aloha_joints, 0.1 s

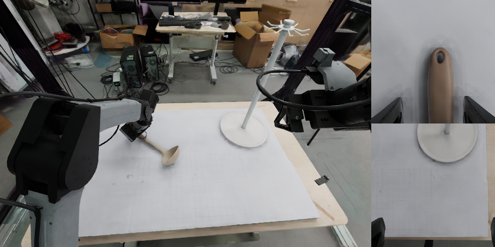R joints -12 76 98 -85 -7 -12, 269 -270 308, 46 2 -89, 2 -100 -1, 98. L joints -15 128 91 -37 -31 -63, 482 190 22, 37 44 -82, 79 -61 3, 54. Camera 51 -1 554, 66 -5 -75, -5 -100 3
[-0.266, 2.232, 1.588, -0.638, -0.544, -1.106, 0.55, -0.211, 1.325, 1.704, -1.479, -0.116, -0.204, 1.00]

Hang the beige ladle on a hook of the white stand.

[-0.250, 2.256, 1.599, -0.594, -0.518, -1.073, 0.54, -0.211, 1.325, 1.704, -1.479, -0.116, -0.204, 1.00]
